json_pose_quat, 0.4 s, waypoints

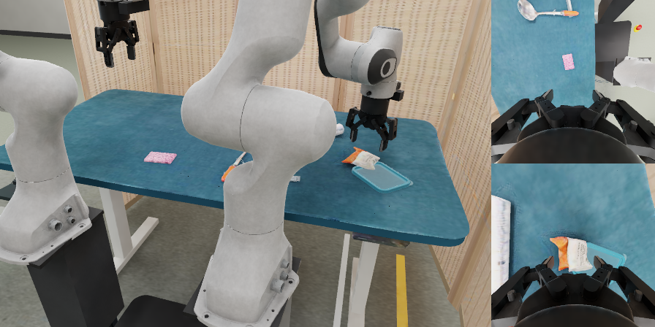R 534 -424 65, 0 0 -100, -41 -91 0, 85. L 329 247 304, -1 2 -100, -100 4 1, 85. Camera -536 -428 576, 82 30 -50, 34 -94 0
{"right": {"position": [0.534, -0.424, 0.065], "rotation": [0.000, -0.978, 0.208, 0.002], "gripper": 0.085}, "left": {"position": [0.329, 0.247, 0.304], "rotation": [0.002, -0.692, 0.722, 0.012], "gripper": 0.085}}

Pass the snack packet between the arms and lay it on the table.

{"right": {"position": [0.533, -0.422, 0.014], "rotation": [0.000, -0.980, 0.197, 0.004]}}
